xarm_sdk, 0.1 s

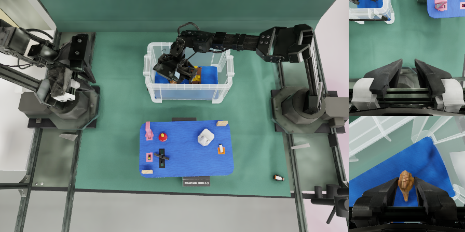R 100 47 62, -30 17 -94, 48 88 0, 28. L -34 275 313, 0 -42 -91, -100 -1 1, 21. Camera -302 24 873, 30 2 -95, 2 -100 -1
right.set_servo_cartesian([100.0, 47.2, 62.4, 179.8, -20.3, 151.1])
right.set_gripper_position(323)
left.set_servo_cartesian([-33.6, 274.8, 312.5, 179.6, -24.9, -89.2])
left.set_gripper_position(243)

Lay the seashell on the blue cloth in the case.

right.set_servo_cartesian([99.0, 41.8, 42.3, 181.8, -19.5, 150.3])
right.set_gripper_position(240)
left.set_servo_cartesian([-33.7, 274.7, 312.3, 179.6, -24.8, -89.2])
left.set_gripper_position(245)
